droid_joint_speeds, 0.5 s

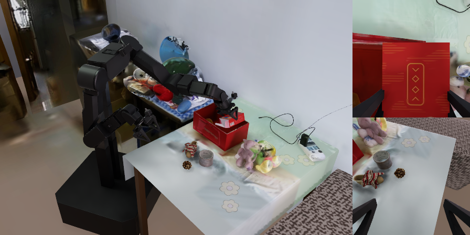R joints 4 3 -3 -137 0 -5 79, 342 -240 204, 81 -10 -58, -12 -99 0, 99. L joints 63 6 -25 41 62 77 -28, 673 125 148, 47 16 -87, 80 -49 34, 70. Camera 903 -1472 1230, -28 78 -56, 94 33 0

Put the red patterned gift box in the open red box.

[0.00, 0.00, 0.00, 0.00, 0.00, 0.00, 0.00, 0.01, -0.12, 0.06, 0.15, -0.13, -0.01, -0.24, 0.28, 0.31]
